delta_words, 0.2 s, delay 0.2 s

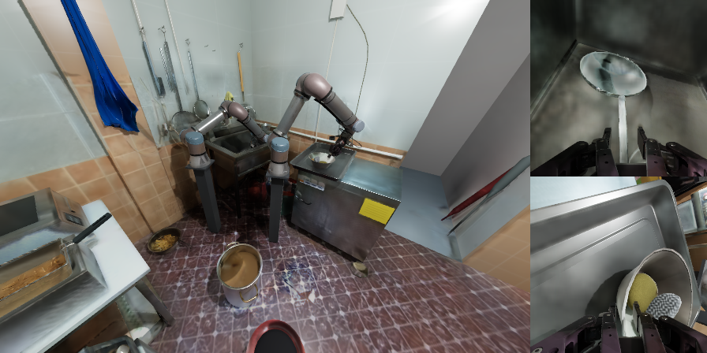R 529 547 1153, -52 82 -23, -75 -57 -33, 26. L -182 786 1583, -57 75 -34, -74 -28 61, 39. Camera 600, 1 54 84, 100 -1 0

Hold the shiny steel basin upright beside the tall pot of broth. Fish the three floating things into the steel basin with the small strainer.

R right 20 up 49 away 9 close 1 L right 1 up 61 away 1 tipaway 0 close 1
